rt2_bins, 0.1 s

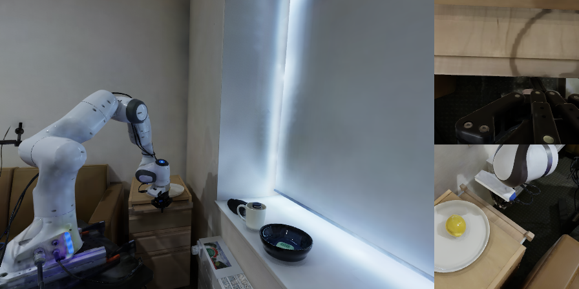R 573 171 -5, 21 27 -94, 82 -57 2, 0. Camera -225 -830 568, 79 59 -13, 60 -80 2

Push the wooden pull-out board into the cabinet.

0 130 131 128 128 128 128 255
